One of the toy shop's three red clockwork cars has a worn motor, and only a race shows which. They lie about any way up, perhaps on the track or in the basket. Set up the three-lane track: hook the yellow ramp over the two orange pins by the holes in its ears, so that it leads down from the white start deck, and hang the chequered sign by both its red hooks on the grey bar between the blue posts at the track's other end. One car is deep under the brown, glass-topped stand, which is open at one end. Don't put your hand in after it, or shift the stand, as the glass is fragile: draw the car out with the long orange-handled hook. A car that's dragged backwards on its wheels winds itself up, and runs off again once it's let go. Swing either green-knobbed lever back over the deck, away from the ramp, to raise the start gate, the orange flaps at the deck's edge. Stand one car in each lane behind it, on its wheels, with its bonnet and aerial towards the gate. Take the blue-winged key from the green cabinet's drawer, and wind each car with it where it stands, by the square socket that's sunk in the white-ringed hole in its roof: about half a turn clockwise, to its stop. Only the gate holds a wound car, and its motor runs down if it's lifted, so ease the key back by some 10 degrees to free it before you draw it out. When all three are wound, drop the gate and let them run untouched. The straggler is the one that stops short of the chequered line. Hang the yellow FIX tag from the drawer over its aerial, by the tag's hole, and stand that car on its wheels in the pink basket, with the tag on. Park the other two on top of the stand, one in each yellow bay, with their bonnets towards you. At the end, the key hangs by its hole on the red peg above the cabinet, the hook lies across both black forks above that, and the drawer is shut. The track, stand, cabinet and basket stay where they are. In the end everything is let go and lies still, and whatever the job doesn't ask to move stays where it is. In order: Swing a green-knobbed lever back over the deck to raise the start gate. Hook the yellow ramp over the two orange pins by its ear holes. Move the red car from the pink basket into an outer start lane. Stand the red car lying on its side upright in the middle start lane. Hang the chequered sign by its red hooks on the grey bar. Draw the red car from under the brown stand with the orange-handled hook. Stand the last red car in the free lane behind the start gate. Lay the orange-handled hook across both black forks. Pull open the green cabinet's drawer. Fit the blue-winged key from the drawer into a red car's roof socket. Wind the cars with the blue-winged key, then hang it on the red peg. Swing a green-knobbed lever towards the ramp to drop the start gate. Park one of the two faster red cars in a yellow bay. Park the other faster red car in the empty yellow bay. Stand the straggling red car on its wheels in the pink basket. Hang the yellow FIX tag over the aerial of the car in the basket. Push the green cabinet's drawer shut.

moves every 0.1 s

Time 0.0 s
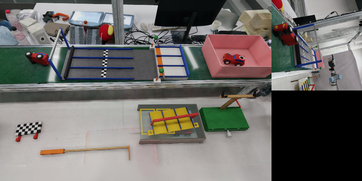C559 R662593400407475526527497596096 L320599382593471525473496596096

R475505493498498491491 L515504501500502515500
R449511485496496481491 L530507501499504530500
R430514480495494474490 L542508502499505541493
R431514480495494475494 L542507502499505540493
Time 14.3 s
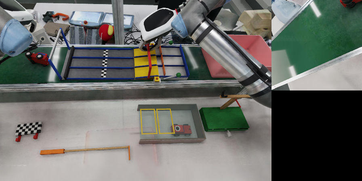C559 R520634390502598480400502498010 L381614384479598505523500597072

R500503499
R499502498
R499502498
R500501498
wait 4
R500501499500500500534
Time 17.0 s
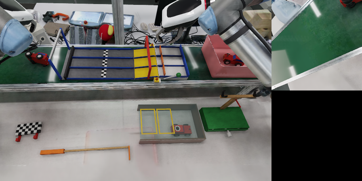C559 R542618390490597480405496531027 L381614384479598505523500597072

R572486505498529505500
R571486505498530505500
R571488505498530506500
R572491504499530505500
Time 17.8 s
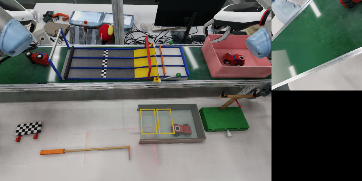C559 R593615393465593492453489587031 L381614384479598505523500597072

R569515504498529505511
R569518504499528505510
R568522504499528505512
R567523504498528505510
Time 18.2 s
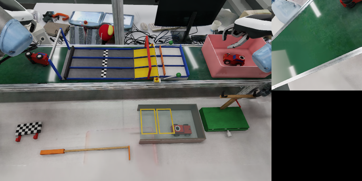C559 R619622394459591505488489599039 L381614384479598505523500597072

R567522503498528505511
R568522503498528505509
R562525503499526504510
R555528503499524504509
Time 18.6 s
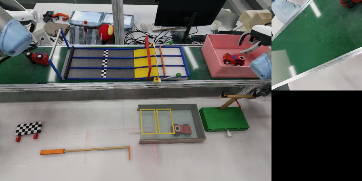C559 R642630395457589518523492597046 L381614384479598505523500597072

R532519502499514502507
R514508501499506501506
R501500501500500500505
R501499501500500500505
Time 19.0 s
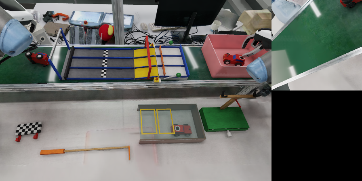C559 R648634396458588520531493595048 L381614384479598505523500597072

R501498501500500500505
R501498500500500500505
R501498501501500500505
R500499501501500500505
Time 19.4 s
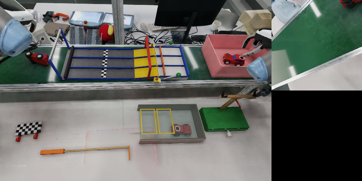C559 R648634396458588521531493595048 L381614384479598505523500597072

R500500500500500500505
R499501499500500500505
R499501500500500500505
R500500501500500500505
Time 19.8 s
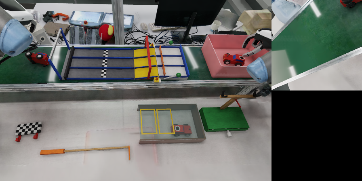C559 R648634396458588521531492595048 L381614384479598505523500597072

R500500500500500500505
R500500500500500500505
R501499500500500500505
R500500500500500500505
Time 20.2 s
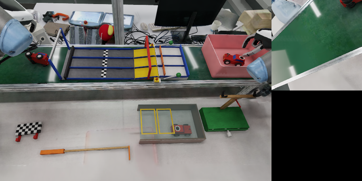C559 R648634396458588521531493595048 L381614384479598505523500597072

R500500500500500500505
R500499501500500500505
R499500500500500500505
R499500500500500500505
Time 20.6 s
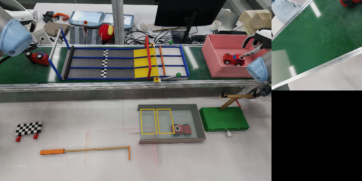C559 R648634396458588521531493595048 L381614384479598505523500597072

R501500500500500500505
R500501499500500500505
R500501499500500500505
R504516500500501500505
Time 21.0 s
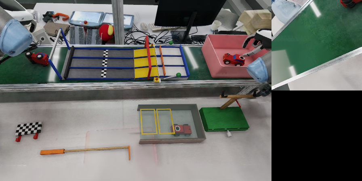C559 R648634396458588521531492595048 L381614384479598505523500597072

R504533500499502501505
R504537500500502500505
R501527500500501500505
R500513500500500500505
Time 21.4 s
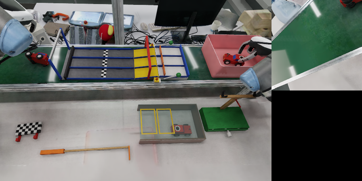C559 R649645396458588521533493594048 L381614384479598505523500597072

R500506500500500500505
R500501500500500500505
R500501500500500500505
R499500500500500500505
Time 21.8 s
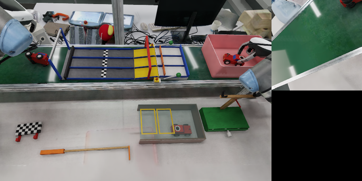C559 R649646396458588521533493594048 L381614384479598505523500597072

R500499500500500500505
R500499500500500500505
R500500500500500500505
R500500501500500500505
R500499501500500500505
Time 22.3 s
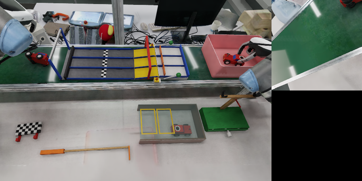C559 R649646396458588521533493594048 L381614384479598505523500597072

R500500500500500500505
R501500500500500500505
R501500500500500500505
R500500500500500500505
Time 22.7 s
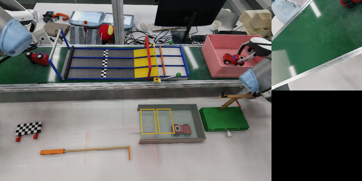C559 R649646396458588521533493594048 L381614384479598505523500597072

R500500500500500500505
R500500500500500500505
R500501500500500500505
R500501500500500500505
R500500500500500500460
R500501499500500500460
R500501499500500500471
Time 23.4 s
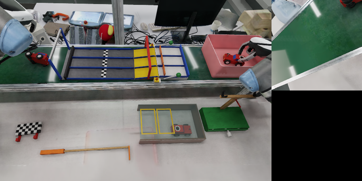C559 R649646396458588521533493594037 L381614384479598505523500597072

R500500500500500500471
R499500500500500500471
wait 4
R499484500
R499468500
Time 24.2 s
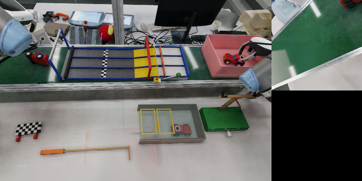C559 R649643396458588521533493594037 L381614384479598505523500597072

R490452502500499500490
R480449503500497500490
R465446506500496500490
R457444507501495500490
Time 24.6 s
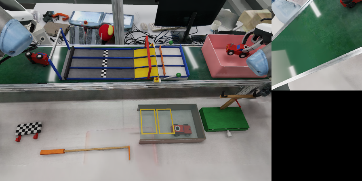C559 R643628396457588520530494595037 L381614384479598505523500597072

R446453509501494500490
R441463508501493500490
R435478509500492500490
R430485509500492500490
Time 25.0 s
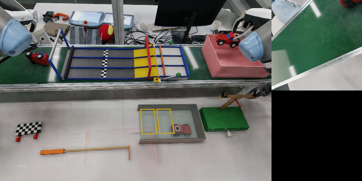C559 R619613400456588516521493597037 L381614384479598505523500597072

R427494510500491500490
R426497511501492500490
R427501511501492500490
R426502511500492500490
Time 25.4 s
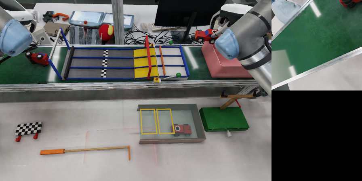C559 R592613403454588512511493599037 L381614384479598505523500597072

R428508510500491500490
R429513510500491500490
R435525509501492500490
R440534509500494500490
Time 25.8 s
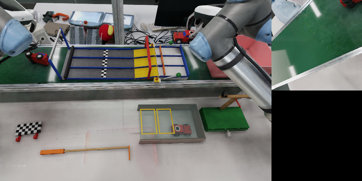C559 R567619407453588506500493600037 L381614384479598505523500597072

R459544506500496500490
R475547504
R491531501
R497513501
